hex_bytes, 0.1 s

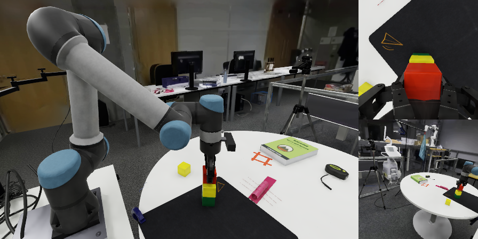R 100 444 540, 0 100 0, -9 0 -100, 46. Camera 590, -1 37 93, 100 3 0

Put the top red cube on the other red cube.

85E84A7EA800800835EB9
